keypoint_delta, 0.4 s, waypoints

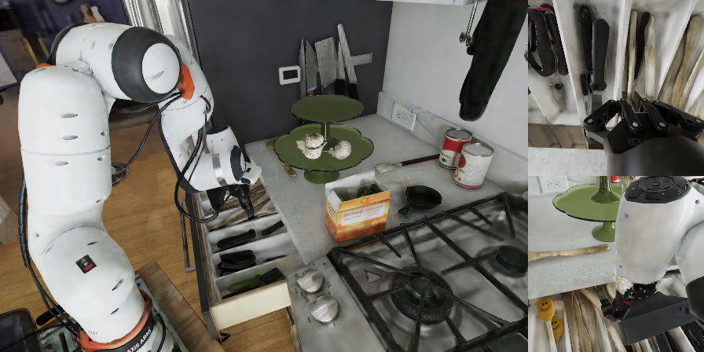R -124 687 775, 13 99 4, -34 0 94, 24. Camera 584, -6 56 82, 99 11 0

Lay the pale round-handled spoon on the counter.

R502503504499500505502500496
